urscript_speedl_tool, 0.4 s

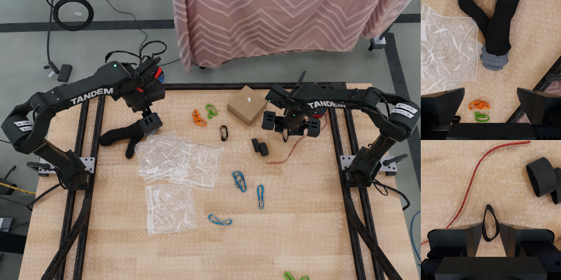R 261 1010 443, 0 100 -1, -98 0 18, 24. L -205 900 469, 12 99 11, -46 -4 89, 79. Camera 1043, 0 92 38, 100 0 0

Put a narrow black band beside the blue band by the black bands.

speedl(in_tool([0.002, -0.003, -0.059, 0.00, 0.00, 0.00]), a=5) # right
rq_move(255) # right
speedl(in_tool([0.000, 0.000, 0.000, 0.00, 0.00, 0.00]), a=5) # left
rq_move(0) # left
